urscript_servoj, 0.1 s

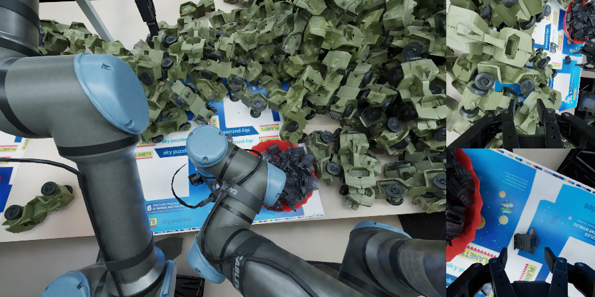R joints -25 -99 -125 -45 89 212, 317 43 54, 0 0 -100, -54 84 0, 68. L joints -82 -141 -24 -128 87 83, 713 249 257, -37 -14 -92, -89 -23 40, 42. Camera 188 2 683, 34 2 -94, 7 -100 0
servoj([-0.4414, -1.7210, -2.1845, -0.7903, 1.5457, 3.6987]) # right
rq_move(58) # right
servoj([-1.4348, -2.4589, -0.4109, -2.2278, 1.5111, 1.4554]) # left
rq_move(133) # left

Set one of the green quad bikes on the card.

servoj([-0.4385, -1.7197, -2.1899, -0.7868, 1.5453, 3.6974]) # right
servoj([-1.4099, -2.5234, -0.3063, -2.3757, 1.5964, 1.9013]) # left
